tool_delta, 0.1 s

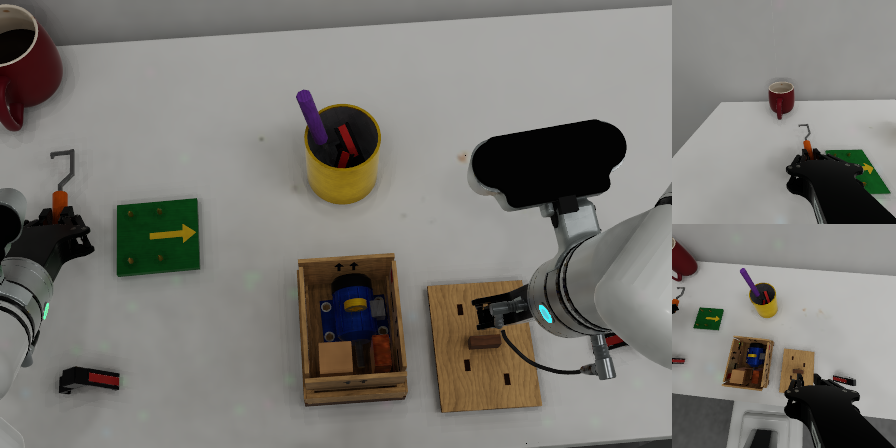R 150 674 205, -5 98 20, 98 1 17, 25. L -275 746 322, -7 68 73, 99 -1 10, 14. Camera 795, 0 92 39, 100 0 0

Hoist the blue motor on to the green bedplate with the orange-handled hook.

R501494494495500511501 L538501460498497493486
